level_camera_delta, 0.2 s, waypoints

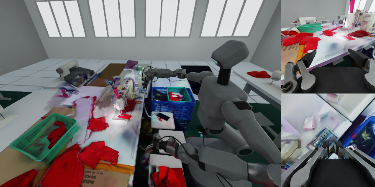R 32 769 1367, -23 91 35, 83 0 56, 18. L 4 705 519, -81 32 49, 52 0 86, 100. Camera 815, -1 53 85, 100 1 0

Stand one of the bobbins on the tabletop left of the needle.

R498492499500500501485 L500500500500500500501
